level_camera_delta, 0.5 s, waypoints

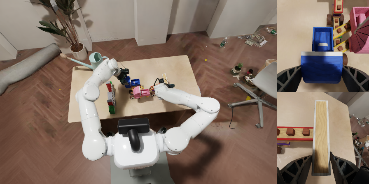R 216 1129 625, 31 78 55, 88 -45 14, 31. L -115 1126 697, 42 90 6, 15 -1 -99, 61. Camera 1304, -2 89 46, 100 2 0

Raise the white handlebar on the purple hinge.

R494468502506499462469 L522500493500500500459
